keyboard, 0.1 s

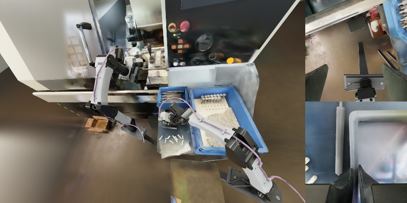R -7 765 241, -51 85 8, 10 -4 99, 7. L -263 493 487, 19 89 41, 90 0 -44, 87. Camera 805, -19 84 50, 98 22 0

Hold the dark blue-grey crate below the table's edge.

R> r6 s6 x7
